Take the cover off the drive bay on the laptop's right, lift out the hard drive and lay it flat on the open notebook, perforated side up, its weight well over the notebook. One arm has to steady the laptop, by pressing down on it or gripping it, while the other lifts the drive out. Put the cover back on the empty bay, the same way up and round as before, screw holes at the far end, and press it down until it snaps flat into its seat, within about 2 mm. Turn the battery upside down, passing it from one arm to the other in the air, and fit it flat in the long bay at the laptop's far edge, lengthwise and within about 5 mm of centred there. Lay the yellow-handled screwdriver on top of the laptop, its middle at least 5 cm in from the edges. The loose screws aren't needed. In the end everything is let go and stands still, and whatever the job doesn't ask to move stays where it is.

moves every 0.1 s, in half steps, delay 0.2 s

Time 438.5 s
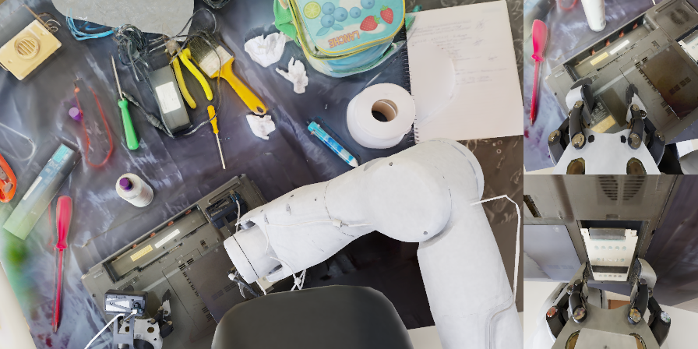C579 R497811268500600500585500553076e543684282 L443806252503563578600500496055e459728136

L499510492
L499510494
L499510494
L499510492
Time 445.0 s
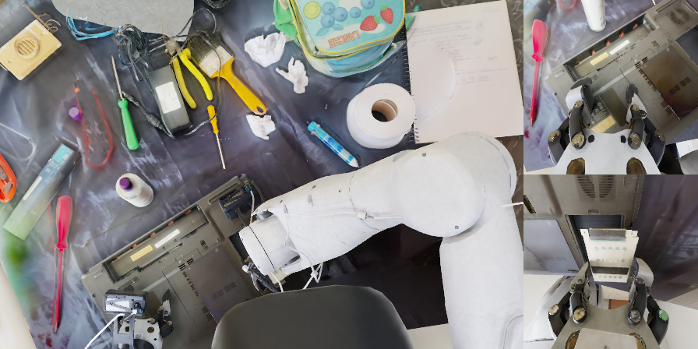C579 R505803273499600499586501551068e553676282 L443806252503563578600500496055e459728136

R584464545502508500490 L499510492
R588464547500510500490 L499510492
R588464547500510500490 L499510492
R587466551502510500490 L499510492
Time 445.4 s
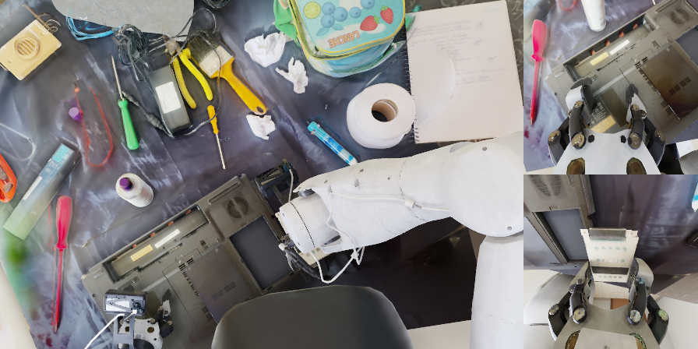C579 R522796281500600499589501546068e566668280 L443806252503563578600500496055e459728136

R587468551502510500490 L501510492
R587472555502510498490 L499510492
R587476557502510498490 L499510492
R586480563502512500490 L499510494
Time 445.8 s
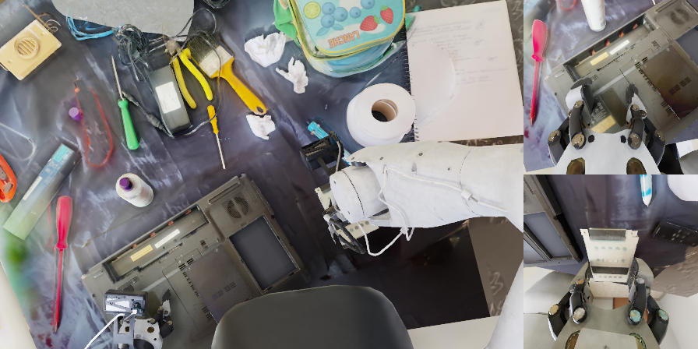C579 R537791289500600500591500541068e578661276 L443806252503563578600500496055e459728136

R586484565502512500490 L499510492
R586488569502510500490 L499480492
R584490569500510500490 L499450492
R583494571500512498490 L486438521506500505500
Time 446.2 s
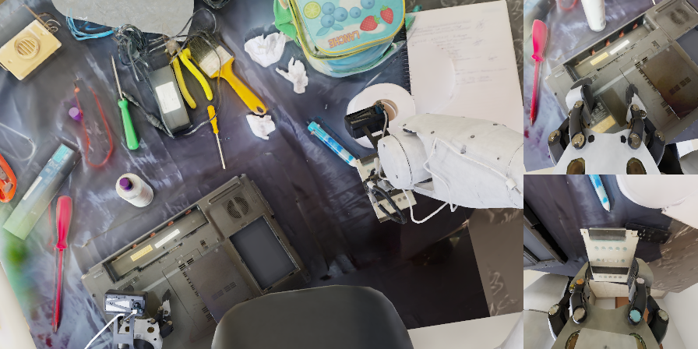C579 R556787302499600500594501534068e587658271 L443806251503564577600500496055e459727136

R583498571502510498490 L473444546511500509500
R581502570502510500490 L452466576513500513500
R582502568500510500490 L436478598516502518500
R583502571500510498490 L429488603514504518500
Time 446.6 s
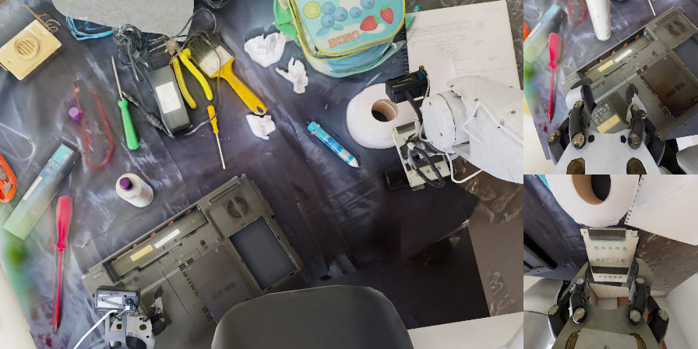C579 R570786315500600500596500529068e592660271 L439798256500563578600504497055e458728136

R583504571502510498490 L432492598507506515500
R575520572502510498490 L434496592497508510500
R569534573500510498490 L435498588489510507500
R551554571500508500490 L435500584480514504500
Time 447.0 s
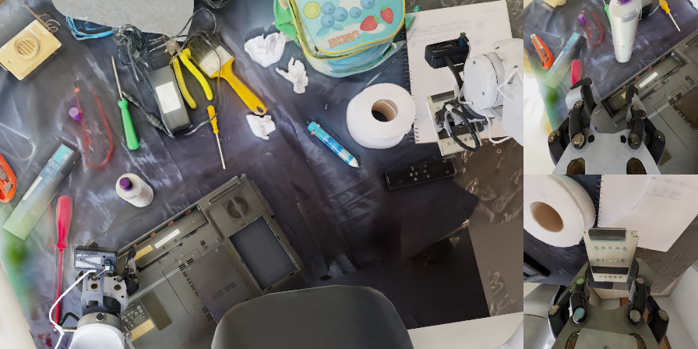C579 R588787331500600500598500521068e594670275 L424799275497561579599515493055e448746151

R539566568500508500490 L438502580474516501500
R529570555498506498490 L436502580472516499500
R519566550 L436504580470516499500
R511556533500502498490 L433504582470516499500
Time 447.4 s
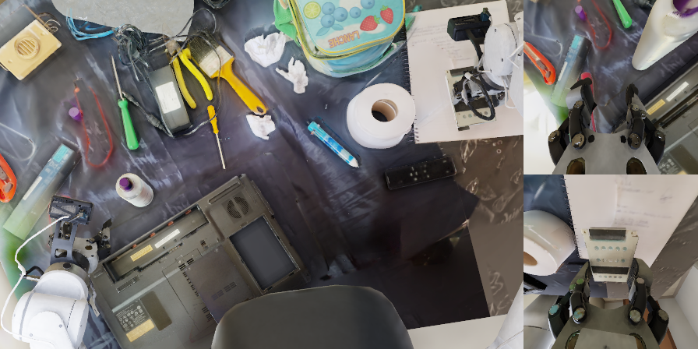C579 R596798344500600500599500515068e592686281 L412803289505576564597511480055e433758173

R506548521 L438504580470516499500
R501534508 L442506577472516499500
R498524504 L444508575472514497500e417450628
R498518504 L458504558484508498500e431452584
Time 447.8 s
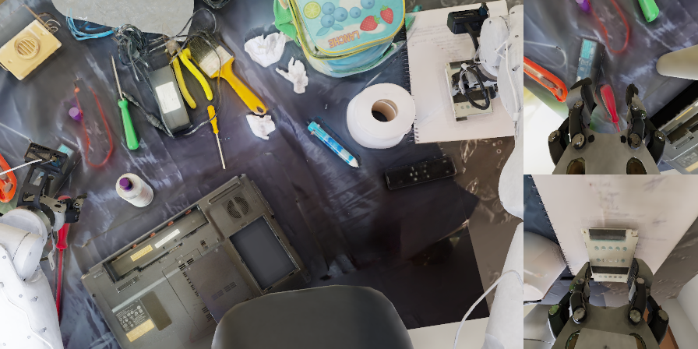C579 R598806349500600500599500514068e588700283 L401806300511588546595504469055e419759196

R496516504 L466500537496504504500
R496510502 L490500519
R496504502 L499496510
R496502502 L503494506
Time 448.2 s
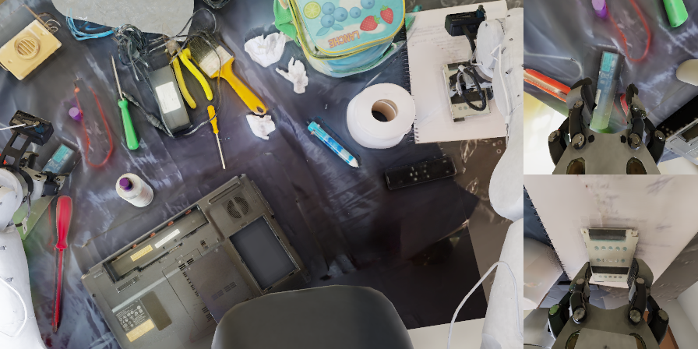C579 R598810349501600500599499514068e587704283 L393808310514592535593500464055e408752212

R496502502 L504496504
R496502500 L504496504
R496502500 L504494504
L502496504
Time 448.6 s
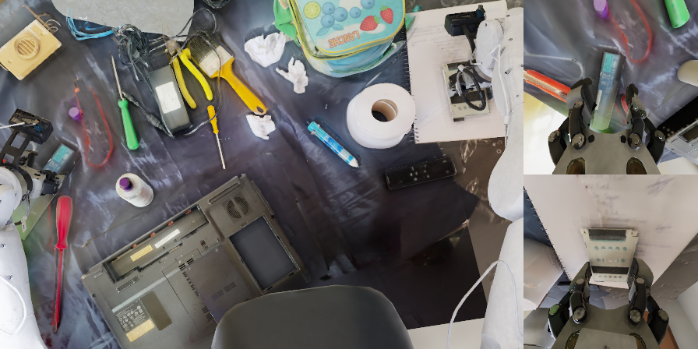C579 R598810349501600500599499514068e587705283 L393808310514592535593500464055e408752213

hold
hold
hold
hold
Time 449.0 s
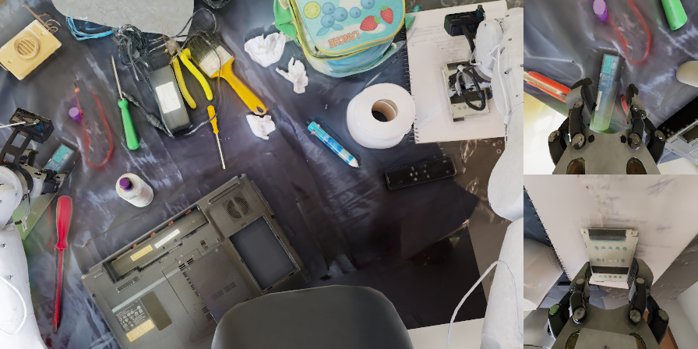C579 R598810349501600500599499514068e587705284 L393807310514592536593500463055e408751214

R498502500500500502514 L498514500489510505500
L498530498479522512500
R500500500500500500518 L498536500479524514500e476468544
R504496502500500498510 L498534500481524512500e474464540
R504480500500500500505 L494532495487514509500
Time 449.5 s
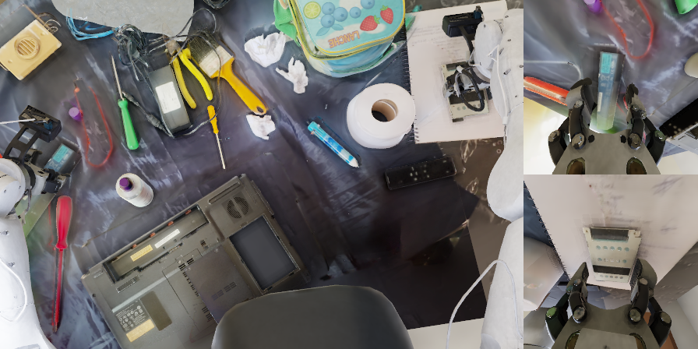C579 R597810349500600500599500515080e587705284 L393811310513596527589501454055e407750218

R504466500 L498526500496504504500
R498440480502500500500 L500524498
R492424455502496498500 L504522500e483486504
R476414435500494500500 L502518500e480482504
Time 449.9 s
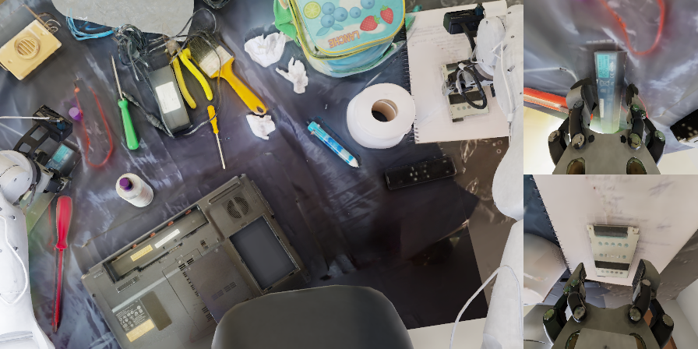C579 R597806349500600500599500515087e588699283 L392817310509598519585502447055e404746222

R467414428500492502500 L492514495
R447438422500490502500 L498508498
R432458421500492502500 L500506498
R418482419498490502500 L500506496
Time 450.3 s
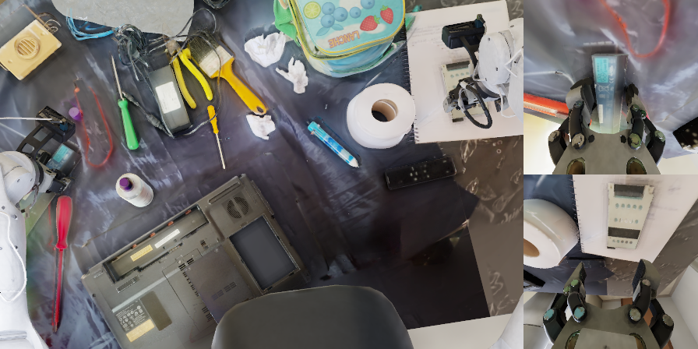C579 R590789334501600501598499520087e593674277 L393819311510598519585502447056e402744222

R413494425500488500500 L500506496e488490501
R407500424500488500500 L500506496e486488501
R407500424500488502500 L501506494
R407500424500490502500 L501506494
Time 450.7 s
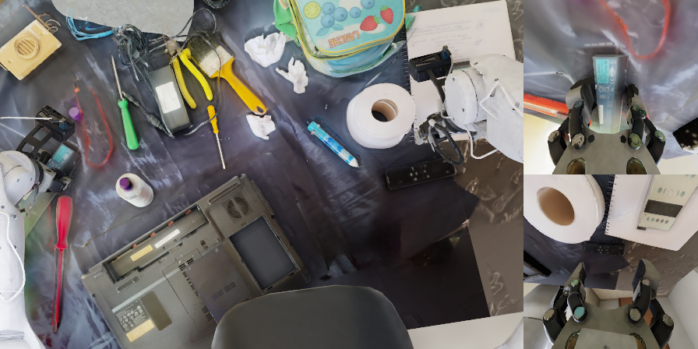C579 R573788318501600501596499527087e591663273 L393819311510598519584502447056e401743223

R409500423498490500500 L501506494
R407502424498488500500 L501506494
R407504426500488502500 L501506494
R407506426500488502500 L501506494e488490501
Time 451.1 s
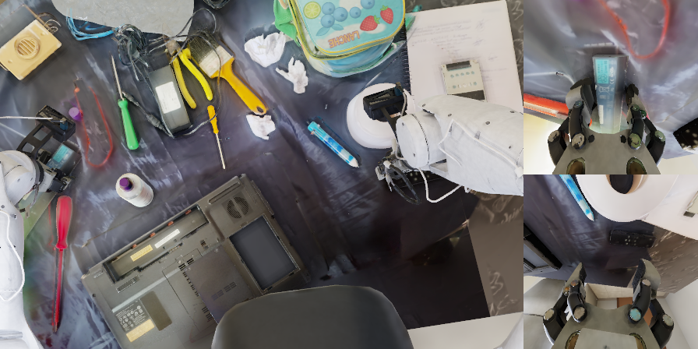C579 R555788304501600501594499533087e586659273 L393819311510598519585502447056e400742223

R407510426498488500500 L501506494e488488501
R405512428498490500500 L501506494
R403514430498490500500 L501506494
R403516430498490502500 L501506494
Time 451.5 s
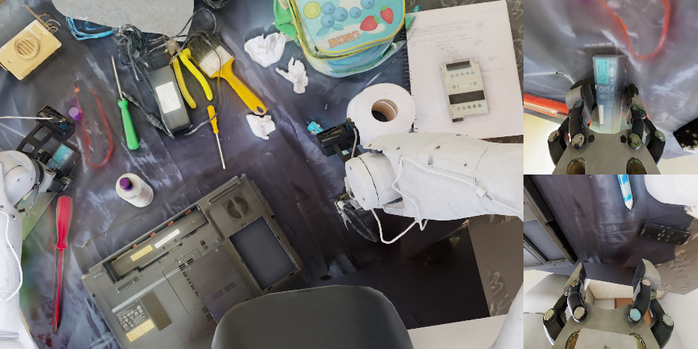C579 R538789291500600501592499539087e578660275 L393819311510598520585502447056e399741223

R400518432498490502500 L501506494
R402520434498490500500 L501506494
R400522438500490500500 L501506494
R400524440500492502500 L501506494
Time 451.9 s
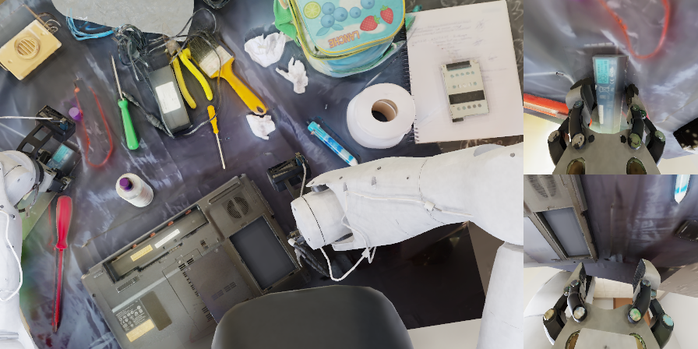C579 R519793278500600501590499544087e565665279 L393819311510598519585502447056e399741223

R398524437498492502500 L501506494
R398524439498492500500 L501506494e490490501
R398524439498492502500e403536480 L501506494e490490501
R403530446500492502500e408540477 L501506494
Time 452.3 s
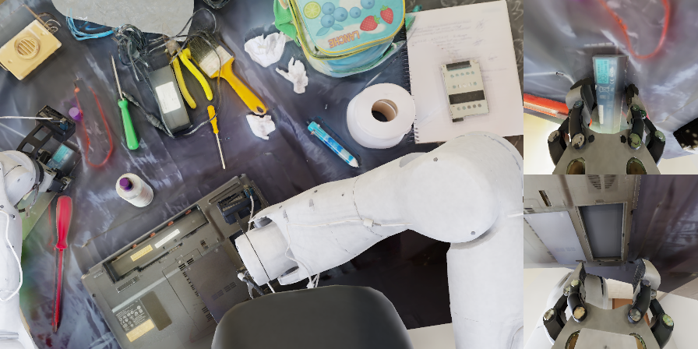C579 R499797266501600501587499549087e549674280 L393819311510598520585502447056e399741223

R410536455500494500500 L501506494
R433536469 L501506494
R454532481 L501506494
R480518496 L501506494
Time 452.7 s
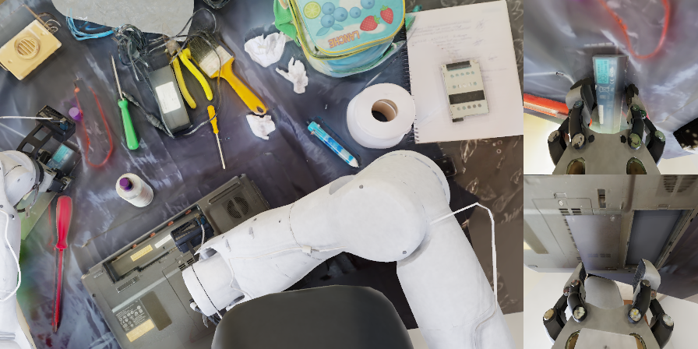C579 R479804256500600500585500553087e532683276 L393819311510598519585502447056e398740223

R494506499 L501506494
L501506494
L501506494
L501506494
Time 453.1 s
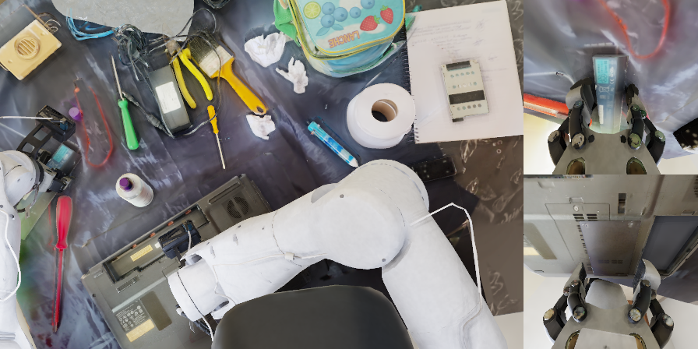C579 R476806255500600500585500553087e528686275 L393819311510598519585502447056e398740223

L501506494
L501506494
L501506494
L501506494
L501506494
L501506494
L501506494
L501506494
R500510500 L501506494
R498518500500498500500 L501506494
R498518500 L501506494
R498512500e505520507 L501506494
R498510500e509522509 L501506494
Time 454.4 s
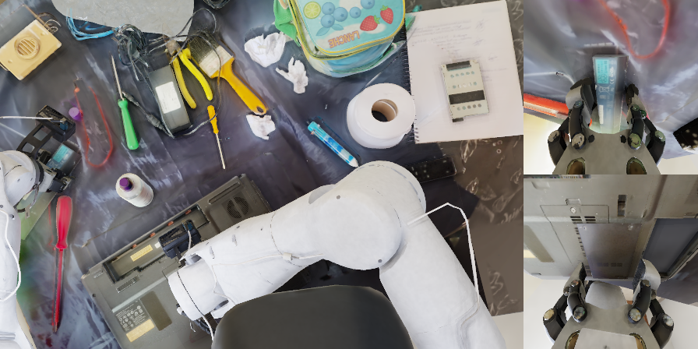C579 R477809255500600500585500553087e528688275 L393819311510598519585502447056e398740223

R498510498 L501506494
R498512498 L501506494
R500512502 L501506494
R498508500 L501506494498500500488
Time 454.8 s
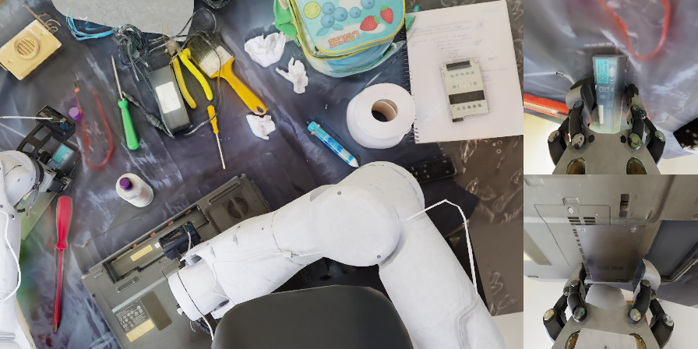C579 R477811255501600500585500553087e528691276 L393819311510598519585502447056e398740223

R498504500 L501504494498500500488
R498504500502498502488e508512505 L499504494498498500480
R498504500502498502488e507512507 L498502496498498500485
R502504500500500500478 L498502496498498500474e490490499
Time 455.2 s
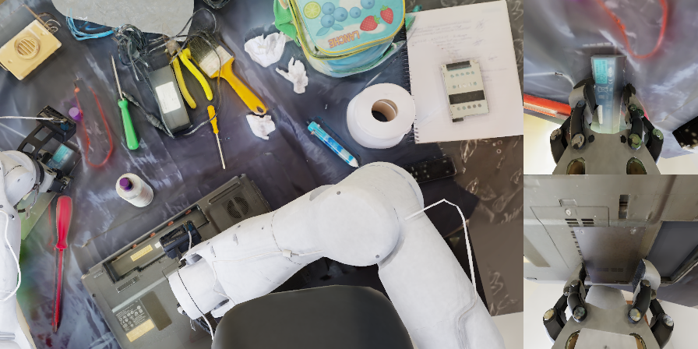C579 R476812255500600500585500553086e528692276 L393819311510598519584502446047e398740223

R506504505500502500483 L498502496498498500474e490490499
R506504503500502500484 L498502496500500502474
R506504503500500498484 L498502496
R506504503 L498502496
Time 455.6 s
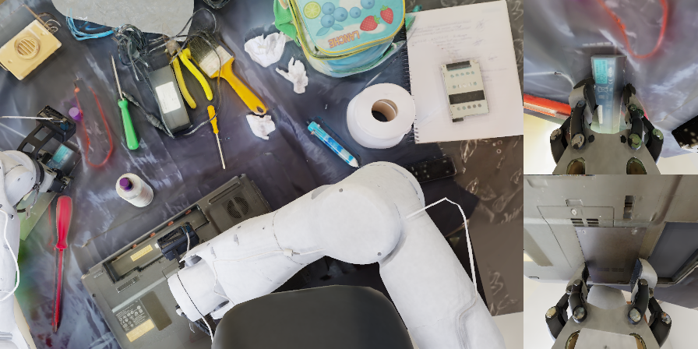C579 R475811255499600500584501554078e529693276 L393819310510598519585502447047e397739223

R506504503
R506504503
R506504503
R506504503
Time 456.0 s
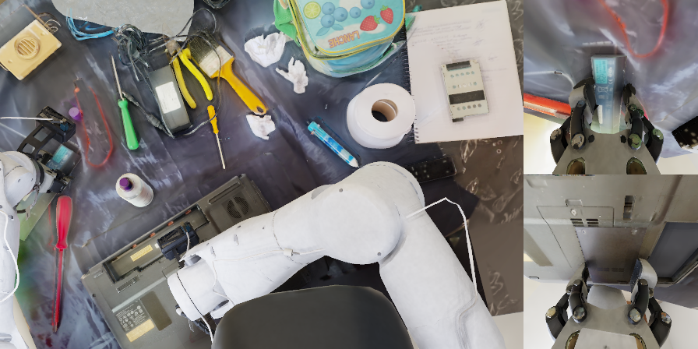C579 R475811255500600500584500554078e529693276 L393819310510598519585502447047e397739222

R506504503
R506504503
R506504503
R506504503
R506504503
R506504503
R506504503
R506504503
R506488503
R506474503
R524478519
R547492537
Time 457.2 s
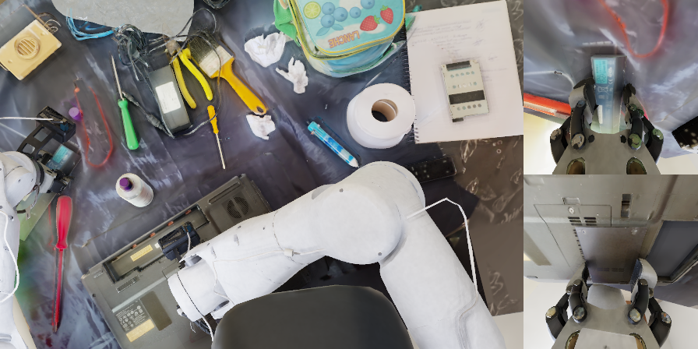C579 R476810255501600500584499554078e529692276 L393819310510598519585502447047e396739222

R541498532
R539500530500504500490
R541500528
R545500533
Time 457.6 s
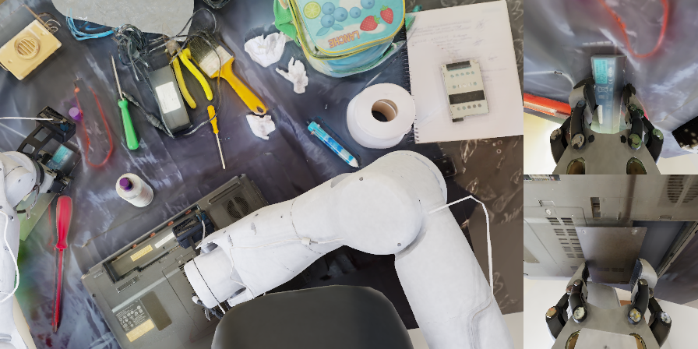C579 R483808260500600500584500554078e535688279 L393819310510598519585502447047e396739222

R524498519
R519500514
R521500514
R522500516
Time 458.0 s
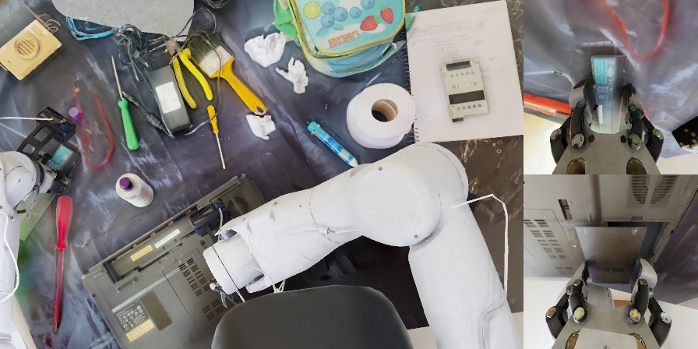C579 R490809265500600500585500553078e540686281 L393819310510598519585502447047e396739222

R517498514
R513498511
R513498509
R511500509
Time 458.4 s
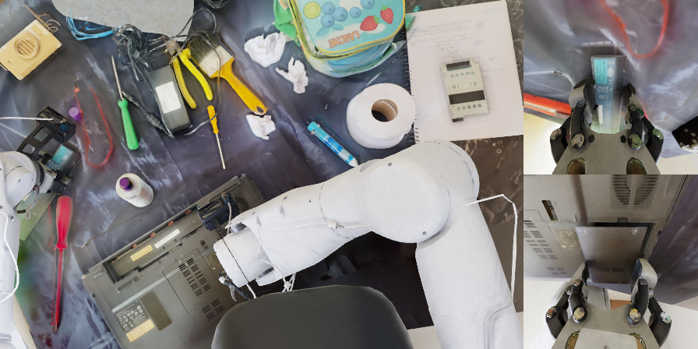C579 R494809268501600500585500553078e542684281 L393819310510598519585502447047e396739222

R511500509
R511500509
R508498505
hold
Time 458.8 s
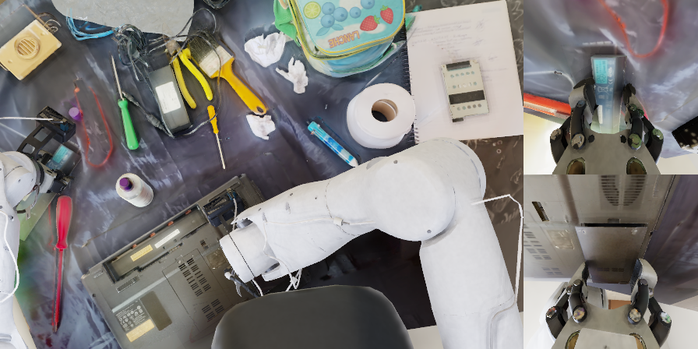C579 R496809269501600500585500553078e544684282 L393819310510598519585502447047e396739222

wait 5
R500504500
R500508502
R502512502
R502512500
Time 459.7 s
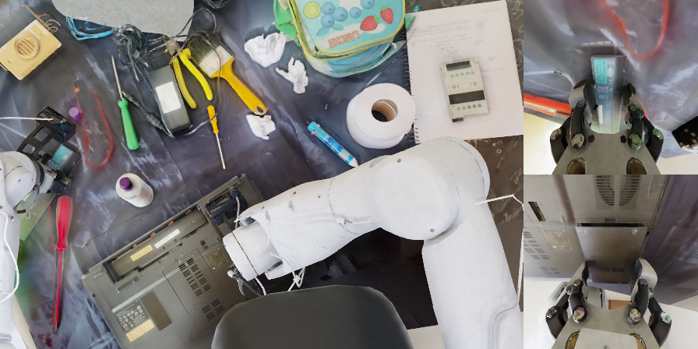C579 R497809270500600500585500553078e544684282 L393819310510598519585502447047e396739222

R500512500
R500512500
R502508498
R502506498
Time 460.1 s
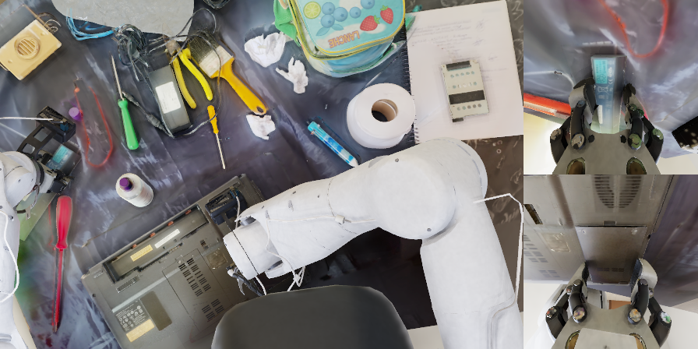C579 R496811270500600500585500553078e544685282 L393819310510598519585502447047e396739222

R502504500
R502504500
R502504498
R502504498
R502504500
R502504500
R502504498
R502504498
R502504500
R502504500
R502504498
R502504498500500498514 L500496498
R502504500500500498512 L500490498
R502492500500500500509 L502486502
